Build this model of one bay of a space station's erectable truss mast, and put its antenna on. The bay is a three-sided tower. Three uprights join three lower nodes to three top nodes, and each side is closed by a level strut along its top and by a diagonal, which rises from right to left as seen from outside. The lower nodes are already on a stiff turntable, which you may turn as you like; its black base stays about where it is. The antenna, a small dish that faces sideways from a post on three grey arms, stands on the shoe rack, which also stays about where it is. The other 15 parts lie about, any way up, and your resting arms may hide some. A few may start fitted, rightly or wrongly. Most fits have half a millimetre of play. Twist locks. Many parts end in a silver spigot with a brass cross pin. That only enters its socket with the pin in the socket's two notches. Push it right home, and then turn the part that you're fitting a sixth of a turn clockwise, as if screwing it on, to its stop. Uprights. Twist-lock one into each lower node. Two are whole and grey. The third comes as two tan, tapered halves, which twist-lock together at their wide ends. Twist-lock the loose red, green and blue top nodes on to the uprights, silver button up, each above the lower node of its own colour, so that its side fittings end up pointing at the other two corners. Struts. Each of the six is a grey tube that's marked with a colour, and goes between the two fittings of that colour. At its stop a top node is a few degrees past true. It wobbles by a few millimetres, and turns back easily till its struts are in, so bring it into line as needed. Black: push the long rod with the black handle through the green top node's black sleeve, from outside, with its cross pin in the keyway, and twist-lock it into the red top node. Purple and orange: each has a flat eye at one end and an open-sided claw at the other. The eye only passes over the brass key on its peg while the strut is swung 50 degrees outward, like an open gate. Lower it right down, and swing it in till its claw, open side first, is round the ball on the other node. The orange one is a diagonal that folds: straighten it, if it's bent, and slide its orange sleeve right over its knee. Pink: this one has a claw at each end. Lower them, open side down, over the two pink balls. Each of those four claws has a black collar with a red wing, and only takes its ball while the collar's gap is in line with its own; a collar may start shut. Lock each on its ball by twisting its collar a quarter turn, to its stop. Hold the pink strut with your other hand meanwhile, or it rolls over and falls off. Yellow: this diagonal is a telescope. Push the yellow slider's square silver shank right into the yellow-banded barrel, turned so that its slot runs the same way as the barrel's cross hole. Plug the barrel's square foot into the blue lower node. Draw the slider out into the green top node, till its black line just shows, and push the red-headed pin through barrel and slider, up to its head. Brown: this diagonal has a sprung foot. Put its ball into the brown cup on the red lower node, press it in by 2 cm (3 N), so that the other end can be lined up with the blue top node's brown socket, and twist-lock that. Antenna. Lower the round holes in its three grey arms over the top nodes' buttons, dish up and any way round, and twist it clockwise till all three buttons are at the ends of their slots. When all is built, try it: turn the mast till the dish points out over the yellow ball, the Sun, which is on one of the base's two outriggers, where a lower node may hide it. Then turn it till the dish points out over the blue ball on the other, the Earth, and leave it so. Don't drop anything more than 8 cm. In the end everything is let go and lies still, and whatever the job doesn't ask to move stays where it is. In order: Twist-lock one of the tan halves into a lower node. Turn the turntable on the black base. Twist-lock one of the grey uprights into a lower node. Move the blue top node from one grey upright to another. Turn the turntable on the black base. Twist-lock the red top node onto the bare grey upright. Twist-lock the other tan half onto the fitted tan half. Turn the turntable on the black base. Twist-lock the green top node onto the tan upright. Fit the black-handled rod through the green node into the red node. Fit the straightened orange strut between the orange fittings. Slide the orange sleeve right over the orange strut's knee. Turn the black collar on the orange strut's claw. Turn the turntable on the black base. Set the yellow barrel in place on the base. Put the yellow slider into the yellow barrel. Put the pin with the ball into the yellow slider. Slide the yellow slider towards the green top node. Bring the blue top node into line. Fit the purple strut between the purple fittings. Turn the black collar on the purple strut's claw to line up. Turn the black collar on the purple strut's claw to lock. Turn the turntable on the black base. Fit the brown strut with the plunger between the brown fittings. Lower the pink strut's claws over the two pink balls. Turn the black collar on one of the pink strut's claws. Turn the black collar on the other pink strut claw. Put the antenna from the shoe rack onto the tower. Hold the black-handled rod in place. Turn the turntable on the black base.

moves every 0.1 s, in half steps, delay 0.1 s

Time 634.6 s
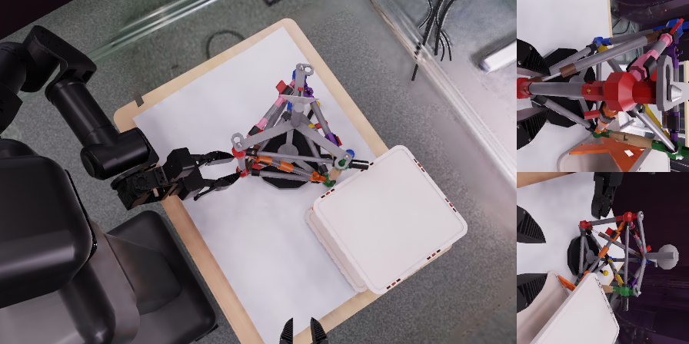C575 R522709235499546589600500501032e467633137 L489745318580550534539500408036e384703361

L521514512500498500488
L517510510500498500488
L512506507500500500482
L510504508502500501488e495508493
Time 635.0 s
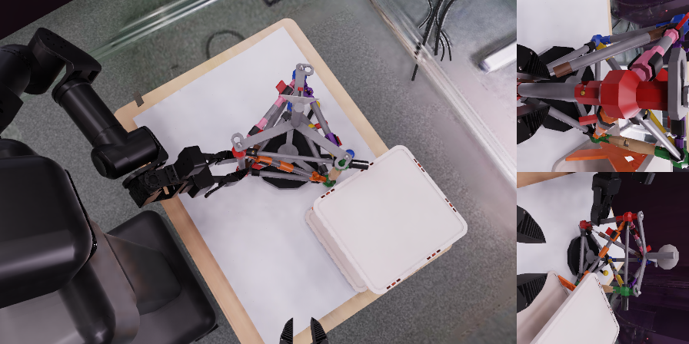C575 R522709235499546589600500501032e467633137 L493748319580550534539500408025e386704360

L506504506502498501492e493508492
L501504503
L496502511500512500500
L491502525500526500500
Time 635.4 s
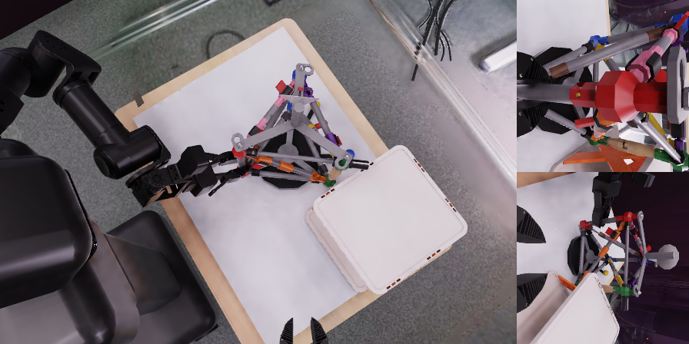C575 R522709235499546589600500501032e467633137 L494748320580550533538501407016e385703360

L487502536500528500500
L488502542502526501500
L492502530503514502500
L492502530503510502500
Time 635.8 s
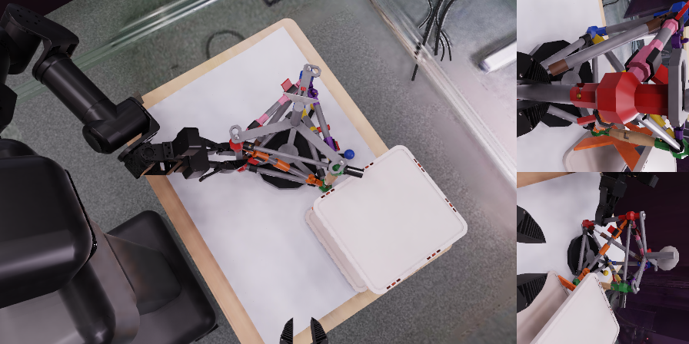C575 R522709235499546589600500501032e467633137 L493748324585550516519500402016e377693368

L495502522502516501500
L495502529502514501500
L497502526502510501500
L497502526502508501500
